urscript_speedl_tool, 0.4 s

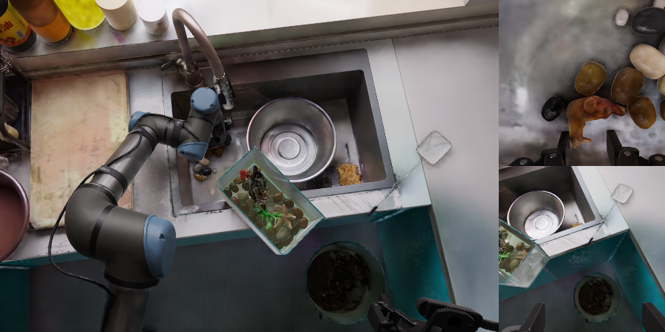R 280 801 -47, 11 88 46, 97 0 -22, 88. L -119 1389 470, 1 100 0, -95 1 -30, 39. Camera 1216, 0 97 25, 100 0 0

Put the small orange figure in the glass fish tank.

speedl(in_tool([0.000, 0.000, 0.000, 0.00, 0.00, 0.00]), a=5) # right
rq_move(0) # right
speedl(in_tool([0.000, -0.001, 0.009, 0.00, 0.00, 0.00]), a=5) # left
rq_move(143) # left
